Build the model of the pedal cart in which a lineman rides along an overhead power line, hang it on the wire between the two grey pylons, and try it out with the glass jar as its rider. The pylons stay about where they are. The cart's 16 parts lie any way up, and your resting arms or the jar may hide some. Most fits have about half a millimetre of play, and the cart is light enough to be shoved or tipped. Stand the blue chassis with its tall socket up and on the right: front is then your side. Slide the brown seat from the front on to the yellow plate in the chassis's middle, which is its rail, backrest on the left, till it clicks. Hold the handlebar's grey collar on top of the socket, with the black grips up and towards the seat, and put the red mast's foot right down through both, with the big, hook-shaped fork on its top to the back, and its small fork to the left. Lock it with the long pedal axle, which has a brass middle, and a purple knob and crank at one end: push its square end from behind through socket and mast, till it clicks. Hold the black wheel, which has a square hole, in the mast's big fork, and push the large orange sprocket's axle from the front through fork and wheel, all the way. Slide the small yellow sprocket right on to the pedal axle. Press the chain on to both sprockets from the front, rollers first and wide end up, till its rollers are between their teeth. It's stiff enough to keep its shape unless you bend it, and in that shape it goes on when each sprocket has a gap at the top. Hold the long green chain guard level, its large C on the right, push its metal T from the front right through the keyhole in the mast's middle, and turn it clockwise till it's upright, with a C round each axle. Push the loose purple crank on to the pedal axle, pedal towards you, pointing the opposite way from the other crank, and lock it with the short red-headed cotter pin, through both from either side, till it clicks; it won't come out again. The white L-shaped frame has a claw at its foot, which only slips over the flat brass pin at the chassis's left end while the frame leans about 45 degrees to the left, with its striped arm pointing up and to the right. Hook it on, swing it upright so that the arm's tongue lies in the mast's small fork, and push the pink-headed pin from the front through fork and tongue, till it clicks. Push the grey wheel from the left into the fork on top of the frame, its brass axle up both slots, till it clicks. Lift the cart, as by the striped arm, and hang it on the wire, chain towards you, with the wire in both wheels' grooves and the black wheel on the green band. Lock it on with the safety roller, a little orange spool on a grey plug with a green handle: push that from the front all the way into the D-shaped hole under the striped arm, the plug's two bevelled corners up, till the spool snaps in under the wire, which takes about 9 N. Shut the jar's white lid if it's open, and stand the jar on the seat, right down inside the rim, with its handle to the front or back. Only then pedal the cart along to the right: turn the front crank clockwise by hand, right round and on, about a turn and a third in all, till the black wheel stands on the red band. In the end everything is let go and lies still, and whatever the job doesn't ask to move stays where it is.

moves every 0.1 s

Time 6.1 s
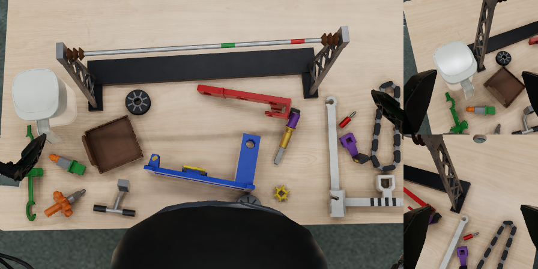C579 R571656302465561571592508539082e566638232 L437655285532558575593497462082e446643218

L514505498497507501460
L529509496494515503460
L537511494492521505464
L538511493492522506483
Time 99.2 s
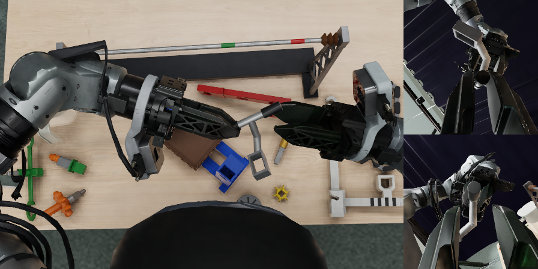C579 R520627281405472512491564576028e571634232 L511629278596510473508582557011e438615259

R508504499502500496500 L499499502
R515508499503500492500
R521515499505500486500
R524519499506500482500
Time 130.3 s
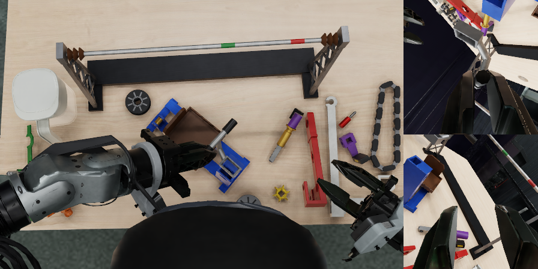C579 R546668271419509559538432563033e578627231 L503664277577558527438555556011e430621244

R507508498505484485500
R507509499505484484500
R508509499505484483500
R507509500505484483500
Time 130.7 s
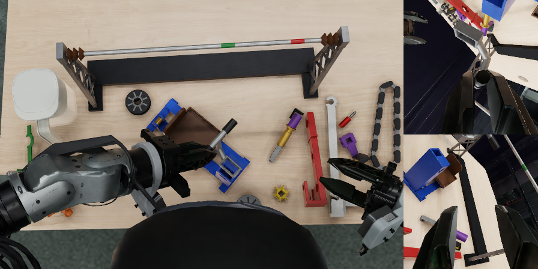C579 R546670271411519541512423562033e577625238 L503664277577558527438555556011e430621244

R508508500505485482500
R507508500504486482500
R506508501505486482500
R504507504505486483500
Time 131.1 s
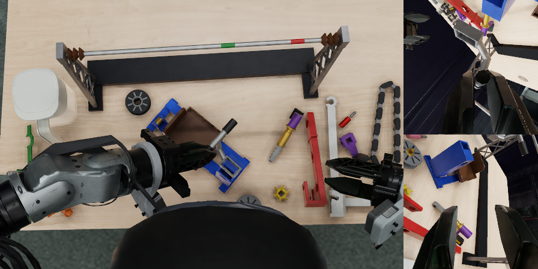C579 R547672271410534527488420559033e578622240 L503664277577558527438555556011e430621244

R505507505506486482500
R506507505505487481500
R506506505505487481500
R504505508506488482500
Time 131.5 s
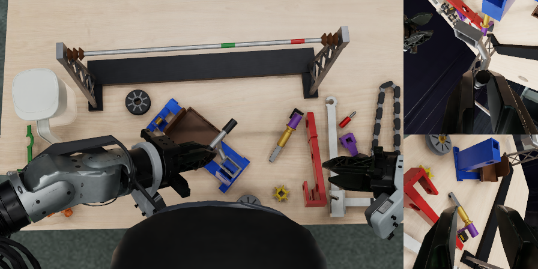C579 R548676271417555510456425549033e580618242 L503664277577558527438555556011e430621244

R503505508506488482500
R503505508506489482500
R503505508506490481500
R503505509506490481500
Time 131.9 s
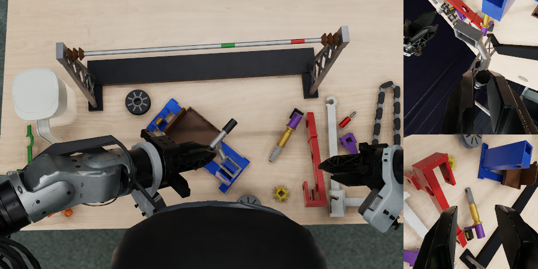C579 R548680271431573500432436536033e581616243 L503664277577558527438555556011e430621244

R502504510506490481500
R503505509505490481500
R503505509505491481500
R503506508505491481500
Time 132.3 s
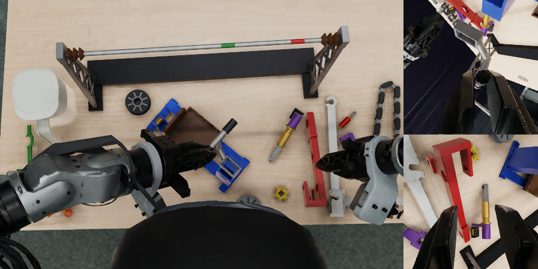C579 R549683273452587496414454522033e580615244 L503664277577558527438555556011e430621244

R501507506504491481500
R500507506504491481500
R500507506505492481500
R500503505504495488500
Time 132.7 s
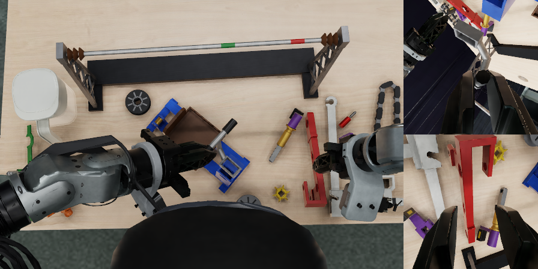C579 R550687273474596494404475509033e579617246 L503664277577558527438555556011e430621244

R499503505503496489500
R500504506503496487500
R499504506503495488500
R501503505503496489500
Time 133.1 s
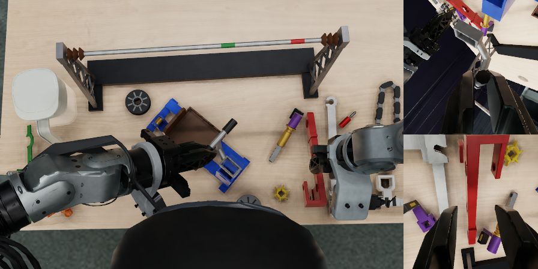C579 R549689274489599495401489502033e577619247 L503664277577558527438555556011e430621244

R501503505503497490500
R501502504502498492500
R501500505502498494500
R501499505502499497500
